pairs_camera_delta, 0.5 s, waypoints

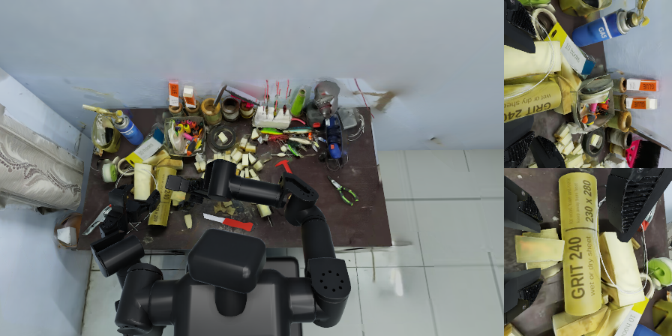R -283 113 1226, -56 18 81, 14 -94 31, 52. L -400 67 1144, 16 -58 80, 98 20 -5, 82. Camera 1257, 0 -31 -95

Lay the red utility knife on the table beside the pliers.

R: position x=+29 y=+3 z=-36 rotation rx=-1.1 ry=+5.9 rz=-0.9 grip=+1
